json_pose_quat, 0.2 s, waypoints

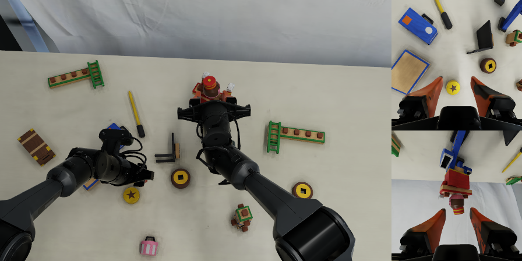R 483 -59 194, 87 6 -49, -8 100 -1, 56. L 325 136 61, 24 -22 -94, -13 -97 20, 63. Camera -17 -42 989, 46 2 -89, 4 -100 0
{"right": {"position": [0.483, -0.059, 0.194], "rotation": [0.506, -0.037, 0.862, 0.014], "gripper": 0.056}, "left": {"position": [0.325, 0.136, 0.061], "rotation": [0.107, 0.985, -0.052, 0.128], "gripper": 0.063}}

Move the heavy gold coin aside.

{"right": {"position": [0.482, -0.057, 0.193], "rotation": [0.505, -0.035, 0.862, 0.014], "gripper": 0.057}, "left": {"position": [0.303, 0.135, 0.065], "rotation": [0.063, 0.989, -0.113, 0.068]}}
